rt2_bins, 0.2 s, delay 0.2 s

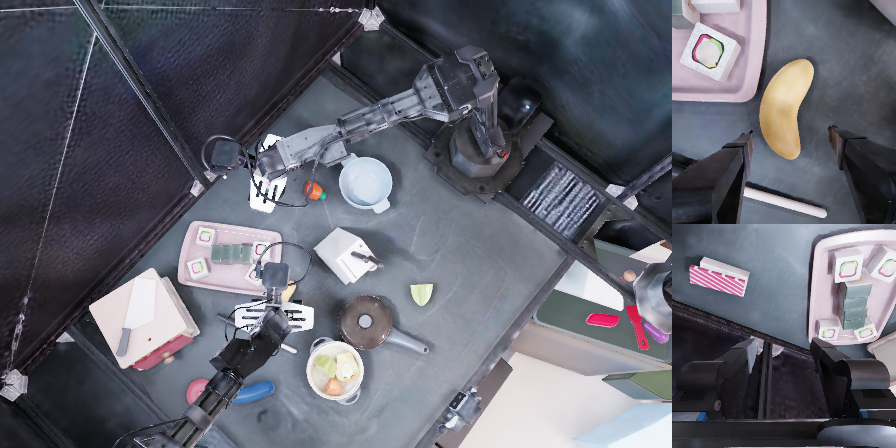R 270 -49 171, 32 19 -93, -49 87 1, 46. L 98 97 71, 27 -34 -90, -78 -63 0, 51. Camera -121 151 1301, 19 -21 -96, -75 -66 -1

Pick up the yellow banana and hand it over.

0 128 128 128 128 128 128 53 128 128 128 128 128 128 37
